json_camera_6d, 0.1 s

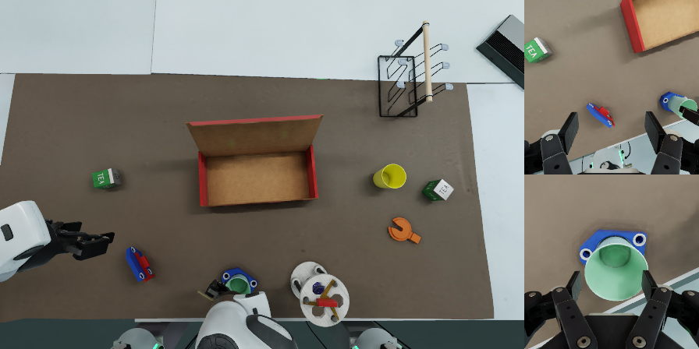R -75 328 734, -3 14 99, 86 51 -5, 70. L -341 118 537, 16 7 98, 95 25 -18, 77. Camera 882, 2 -15 -99
{"right": {"position": [-0.075, 0.328, 0.734], "rotation": [0.513, -0.848, 0.132, 0.858, 0.512, -0.050], "gripper": 0.070}, "left": {"position": [-0.341, 0.118, 0.537], "rotation": [0.256, -0.966, 0.030, 0.953, 0.247, -0.175], "gripper": 0.077}}

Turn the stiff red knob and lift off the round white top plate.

{"right": {"position": [-0.060, 0.329, 0.706], "rotation": [0.383, -0.912, 0.145, 0.923, 0.383, -0.032], "gripper": 0.040}, "left": {"position": [-0.305, 0.134, 0.547], "rotation": [0.340, -0.939, -0.059, 0.890, 0.341, -0.302], "gripper": 0.076}}
